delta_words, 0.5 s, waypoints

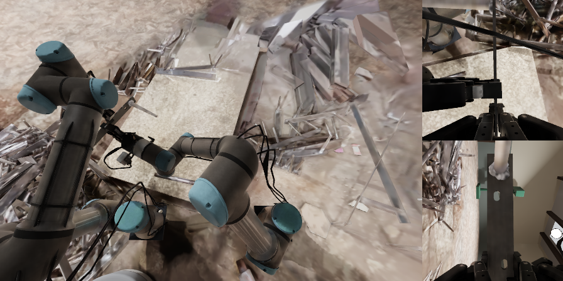R -447 638 423, -87 -4 48, 2 -100 -4, 39. L -432 617 452, -1 100 0, -87 -1 49, 6. Camera 1077, -2 87 49, 100 2 0

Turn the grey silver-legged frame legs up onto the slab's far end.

R right 42 down 16 away 40 tipnear 4 ccw 22 tipright 13 close 39 L right 19 down 20 away 46 tipnear 4 ccw 21 tipright 14 close 6
